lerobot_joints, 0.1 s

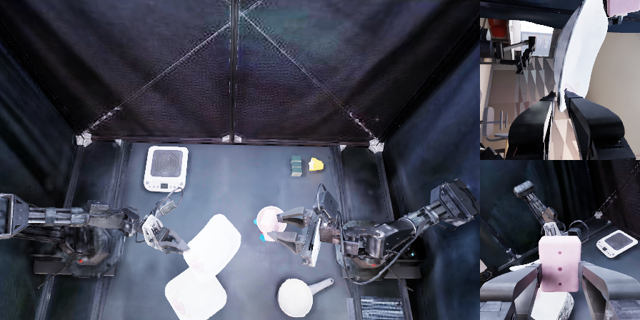R joints 25 -29 10 -49 54 71, -34 -98 469, 24 92 -32, 87 -35 -34, 35. L joints 13 -25 64 43 -59 -130, -57 119 301, -40 -90 16, 19 9 98, 8. Camera -236 5 1243, 43 -3 -90, 1 -100 3
{"right_j1.pos": 25.5, "right_j2.pos": -29.1, "right_j3.pos": 10.3, "right_j4.pos": -49.2, "right_j5.pos": 53.9, "right_j6.pos": 70.8, "right_grip.pos": 58, "left_j1.pos": 13.2, "left_j2.pos": -25.1, "left_j3.pos": 64.3, "left_j4.pos": 43.0, "left_j5.pos": -59.4, "left_j6.pos": -130.4, "left_grip.pos": 13}

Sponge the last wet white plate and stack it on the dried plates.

{"right_j1.pos": 26.3, "right_j2.pos": -31.9, "right_j3.pos": 16.0, "right_j4.pos": -42.9, "right_j5.pos": 53.3, "right_j6.pos": 71.3, "right_grip.pos": 0, "left_j1.pos": 3.9, "left_j2.pos": -31.7, "left_j3.pos": 67.6, "left_j4.pos": 37.6, "left_j5.pos": -45.4, "left_j6.pos": -126.1, "left_grip.pos": 0}
